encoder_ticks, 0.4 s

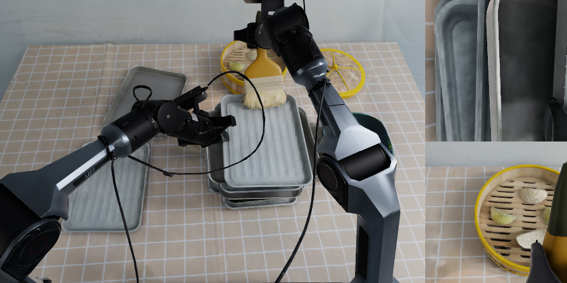R joints 23 126 -136 -18 61 24, 563 -131 255, 72 1 -70, 2 -100 0, 31. L joints -35 103 -81 -29 39 -24, 346 -34 148, 26 -57 -78, 1 -80 59, 6. Camera -3 -2 727, 50 -1 -86, -2 -100 0
2310,3481,504,1846,2743,2319,31,1652,3220,1129,1720,2493,1779,6

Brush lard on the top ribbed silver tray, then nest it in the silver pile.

2355,3264,874,1779,2618,2428,0,1652,3219,1129,1720,2493,1779,0
